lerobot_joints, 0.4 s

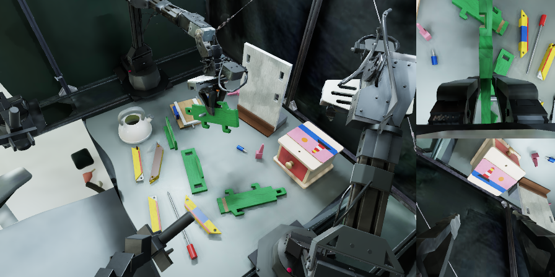R joints -55 -40 11 0 90 -3, 177 -342 365, 40 27 -88, -62 79 -4, 61. L joints 10 11 -7 -16 60 0, 32 -34 220, -17 -47 -87, -95 -16 27, 12. Camera -311 -529 794, 35 55 -76, 84 -55 -1
{"right_j1.pos": -55.0, "right_j2.pos": -39.9, "right_j3.pos": 10.8, "right_j4.pos": -0.2, "right_j5.pos": 89.5, "right_j6.pos": -2.7, "right_grip.pos": 99, "left_j1.pos": 10.2, "left_j2.pos": 10.8, "left_j3.pos": -7.0, "left_j4.pos": -16.2, "left_j5.pos": 60.3, "left_j6.pos": 0.4, "left_grip.pos": 19}

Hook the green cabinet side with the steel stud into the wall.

{"right_j1.pos": -55.3, "right_j2.pos": -37.7, "right_j3.pos": 10.9, "right_j4.pos": 0.7, "right_j5.pos": 89.1, "right_j6.pos": -2.9, "right_grip.pos": 100, "left_j1.pos": 8.7, "left_j2.pos": 12.2, "left_j3.pos": -6.4, "left_j4.pos": -9.7, "left_j5.pos": 64.0, "left_j6.pos": 5.1, "left_grip.pos": 0}
